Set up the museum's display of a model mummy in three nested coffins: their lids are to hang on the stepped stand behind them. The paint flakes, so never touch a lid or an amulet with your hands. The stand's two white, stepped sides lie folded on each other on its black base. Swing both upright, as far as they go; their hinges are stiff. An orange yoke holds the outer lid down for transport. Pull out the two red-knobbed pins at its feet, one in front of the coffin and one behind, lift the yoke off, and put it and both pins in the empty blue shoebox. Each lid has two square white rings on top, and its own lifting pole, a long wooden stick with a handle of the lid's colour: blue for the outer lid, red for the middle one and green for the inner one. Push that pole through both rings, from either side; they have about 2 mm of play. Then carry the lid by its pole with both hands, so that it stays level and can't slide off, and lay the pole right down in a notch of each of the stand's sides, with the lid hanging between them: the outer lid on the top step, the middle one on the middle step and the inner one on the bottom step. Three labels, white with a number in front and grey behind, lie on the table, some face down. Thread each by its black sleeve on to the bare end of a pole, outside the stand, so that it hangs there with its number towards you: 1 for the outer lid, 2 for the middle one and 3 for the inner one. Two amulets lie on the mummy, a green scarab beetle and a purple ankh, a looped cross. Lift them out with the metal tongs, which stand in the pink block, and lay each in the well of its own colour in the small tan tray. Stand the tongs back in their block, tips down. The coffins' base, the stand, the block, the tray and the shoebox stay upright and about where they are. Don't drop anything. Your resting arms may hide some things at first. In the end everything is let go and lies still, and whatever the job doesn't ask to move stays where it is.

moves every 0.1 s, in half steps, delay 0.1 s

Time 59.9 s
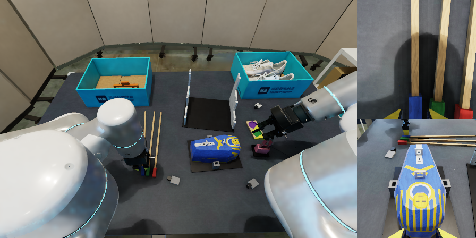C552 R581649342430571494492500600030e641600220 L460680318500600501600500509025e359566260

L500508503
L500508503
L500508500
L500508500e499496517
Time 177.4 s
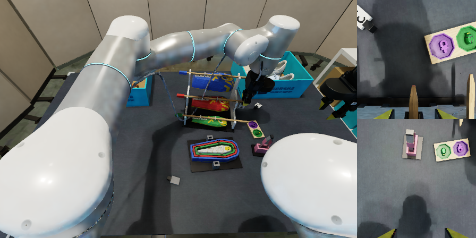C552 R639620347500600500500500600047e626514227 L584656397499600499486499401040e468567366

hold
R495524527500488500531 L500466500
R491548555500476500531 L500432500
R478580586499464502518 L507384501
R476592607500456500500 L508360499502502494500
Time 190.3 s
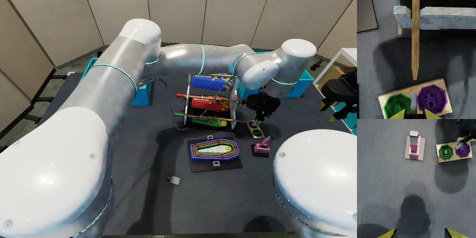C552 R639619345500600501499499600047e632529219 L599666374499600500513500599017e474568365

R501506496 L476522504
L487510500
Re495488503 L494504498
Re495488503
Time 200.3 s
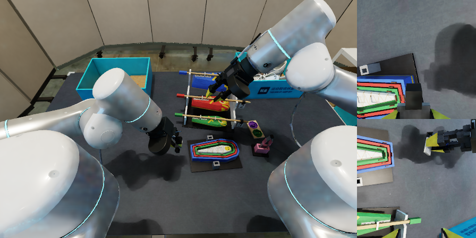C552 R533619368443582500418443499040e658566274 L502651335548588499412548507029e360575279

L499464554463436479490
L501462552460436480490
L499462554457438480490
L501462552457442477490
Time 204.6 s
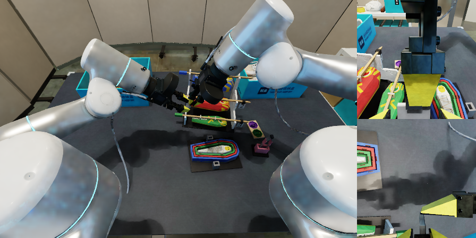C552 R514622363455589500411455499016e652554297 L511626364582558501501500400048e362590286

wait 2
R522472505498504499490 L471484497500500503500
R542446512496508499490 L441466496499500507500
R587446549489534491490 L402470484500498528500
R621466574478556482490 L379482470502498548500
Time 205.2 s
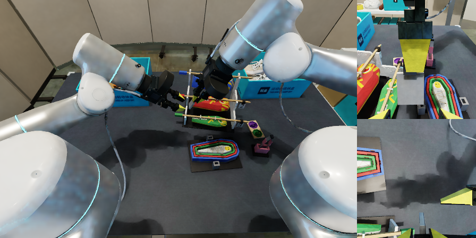C552 R519617364456590498410456506017e652551292 L504624362579562500501499400048e361582281

R638474591477564478490 L373484459504500558500
R640474595478566479490e480432471 L374484458503500559500
R639474592483566480490e478440479 L374484458503500559500
R638472594485568480490 L374484461504500561500e537376421
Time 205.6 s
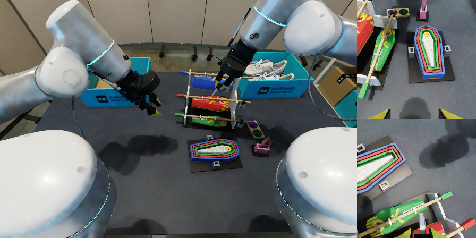C552 R545612379469595498418474552017e649536285 L479622354549587499501498400048e361552266

R641474591485568480490 L375486459503500559500e544390425
R642476589487568479490 L377484460503500559500
R642478589488568480490 L402486468503500547500
R639478589491568480490e463456532 L431490477503500534500
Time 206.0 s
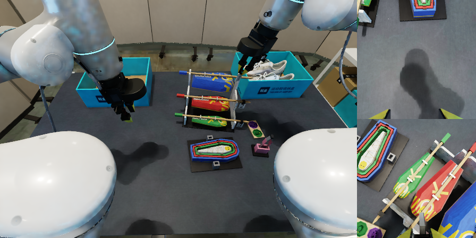C552 R571608395482598500451491587017e642523285 L455620346511599499501499400048e369530253

R642482589494570479490e468466539 L465496486502500517500
R642484589495568481490 L488496495
R626528576497560482490 L497498497e496508499
R611572566498552483490 Le494508501
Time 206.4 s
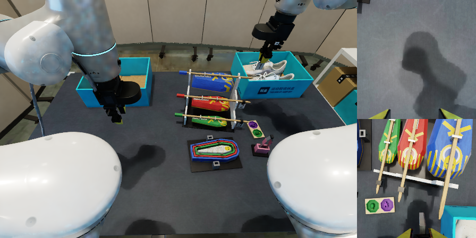C552 R597606411495600500497499600017e636516292 L448620343500600500501500400048e373524249

R565624531498528490490
R524646509497508497490
R489624494e526560534
R470590496e514546533
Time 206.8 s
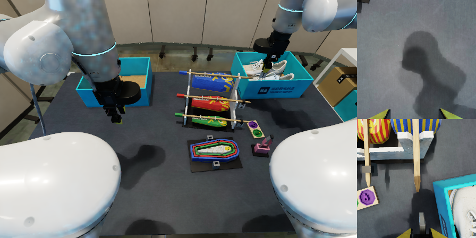C552 R608628418501600500515500599017e636521301 L448619343500600500501500400048e373525249

R466544506
R476526501
R488512498
R496504499
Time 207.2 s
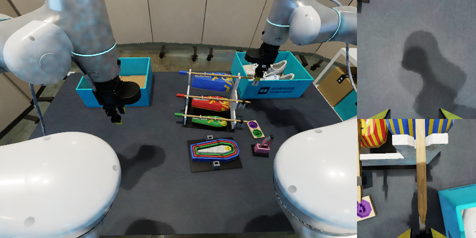C552 R603637418501600499515500599017e638527306 L448619343500600500501500400048e373525249

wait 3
R494500501
R490500502
R485500503
R481498505
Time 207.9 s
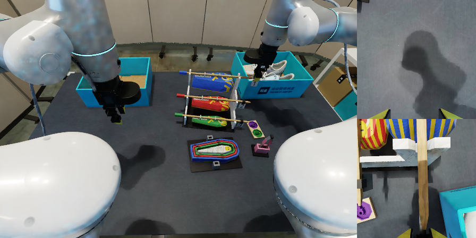C552 R601637418501600499515501599017e638527307 L448619343500600500501500400048e373525249

R478496505
R478496505
R479498503
R479498503
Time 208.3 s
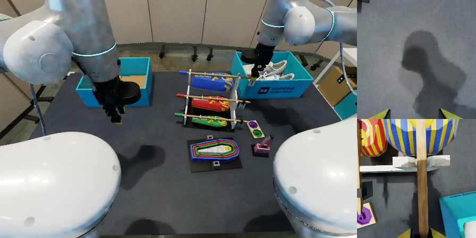C552 R598637419501600499515501599017e637527308 L448619343500600500501500400048e373525249

R476498504
R473496504
R468498504
R465498505
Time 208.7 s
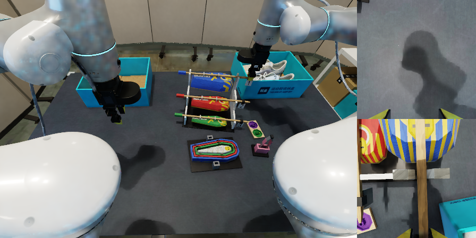C552 R594637420501600499515501599017e635526310 L448619343500600500501500400048e373525249

R471498504
R477498502
R489498501
R494498501
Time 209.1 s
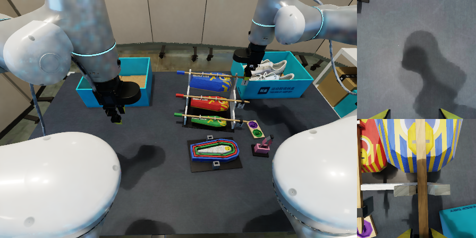C552 R589637420501600499515501599017e634526312 L448619343500600500501500400048e373525249

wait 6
R499500502
R497500503
R495498503
R493498502
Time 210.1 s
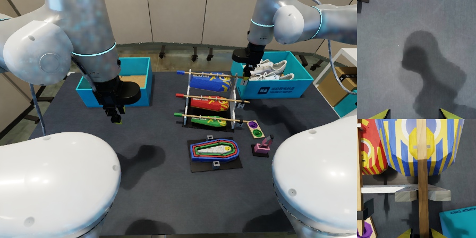C552 R588637420501600499514501599017e634526313 L448619343500600500501500400048e373525249

R493498502
R493500502
R493500502
R494500501
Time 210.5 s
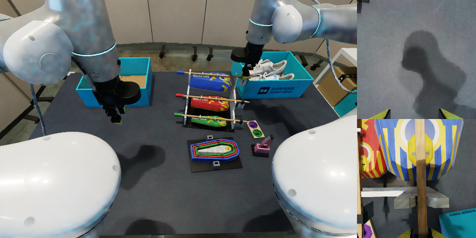C552 R587637421501600499514501599017e633526313 L448619343500600500501500400048e373525249

hold
hold
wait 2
R500500500500500500540
R500500500500500500540
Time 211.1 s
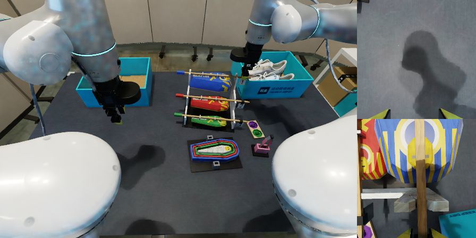C552 R586637421501600499514500599020e633526314 L448619343500600500501500400048e373525249

R500500500500500500535
R500500500500500500515
hold
hold
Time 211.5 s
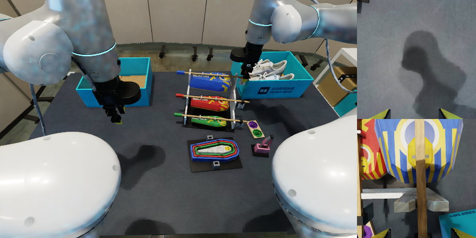C552 R586637421501600499514500599058e633526314 L448619343500600500501500400048e373525249

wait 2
R492500501
R480500502
R466500503
R461498504
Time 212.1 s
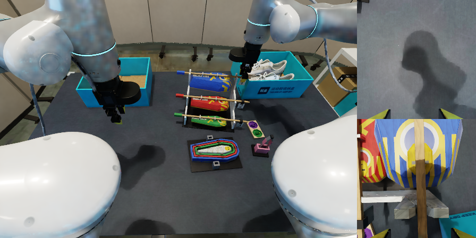C552 R584637421501600499515500599058e632526315 L448619343500600500501500400048e373525249

R466498503
R475498502502498501500
R489500501
hold
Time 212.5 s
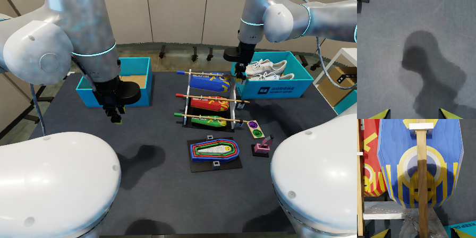C552 R578637422501600500514500599058e631525317 L448619343500600500501500400048e373525249

R500500500500500500494
R500500500500500500494
R500500500500500500488
R500500500500500500488
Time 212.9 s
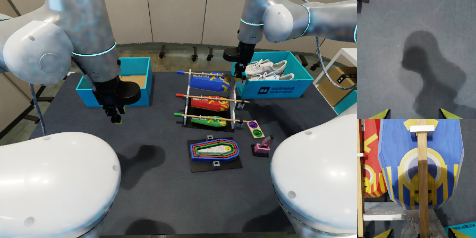C552 R578637422501600500514500599052e631525317 L448619343500600500501500400048e373525249

R500500500500500500488
R500500500500500500488
R500500500500500500494
R500500500500500500494
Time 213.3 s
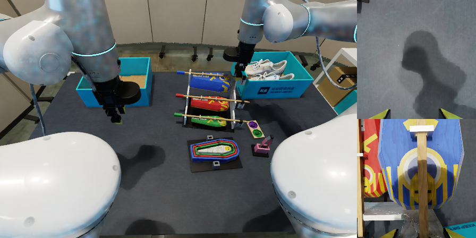C552 R578637422501600500514500599044e631525317 L448619343500600500501500400048e373525249

R506500499500500503494
R508500499501500506504
R515500497501502508500
R521500497502502510500
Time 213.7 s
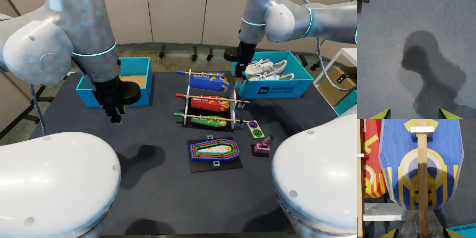C552 R578637422498600500513500599044e632527316 L448619343500600500501500400048e373525249

R520500498501502508500
R515502497501502506500
R508502499
R507502498
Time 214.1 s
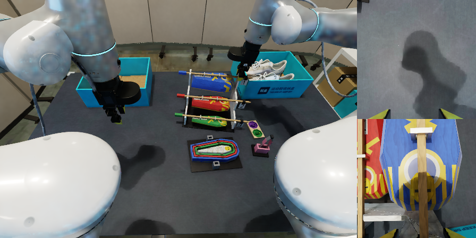C552 R581637421493600501514500599044e636529313 L448619343500600500501500400048e373525249

R506502499500500500516
R506502499500500500516
R506500499500500500511
R506500499
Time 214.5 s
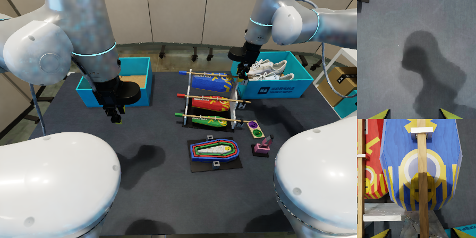C552 R581637421493600501514500599058e636529313 L448619343500600500501500400048e373525249

hold
hold
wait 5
R500474500
R500450500
